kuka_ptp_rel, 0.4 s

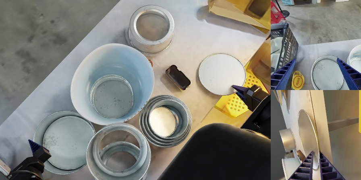R joints 38 -43 31 -67 -47 -48 6, 56 -451 25, 79 -20 -58, -56 14 -82, 15. L joints -8 8 8 -137 15 83 91, 443 219 308, 81 -13 -57, -13 -99 3, 103. Camera 190 3 1087, 15 -18 -97, -76 -65 0

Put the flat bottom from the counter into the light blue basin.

R: PTP_REL {A1 10.29, A2 -6.30, A3 -5.93, A4 -18.15, A5 -1.91, A6 0.60, A7 -5.28}
R: GRIP(0.0)
